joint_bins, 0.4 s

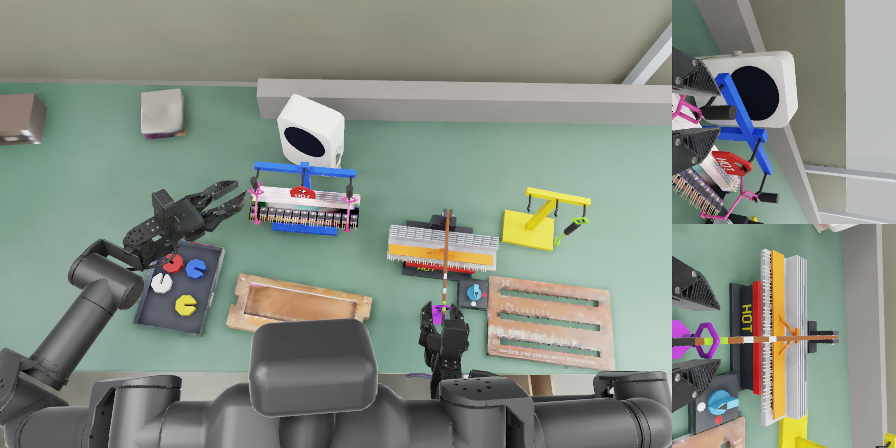R joints -28 -81 107 -137 -49 -31 -72, 278 -285 107, 82 -10 -56, -12 -99 1, 46. L joints -6 59 -22 -107 50 4 -24, 513 184 223, 64 -74 -20, -76 -66 2, 31. Camera 0 -30 1278, 38 -1 -92, 1 -100 1

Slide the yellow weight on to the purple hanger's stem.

132 128 130 128 135 124 125 112 134 132 130 126 130 126 128 75
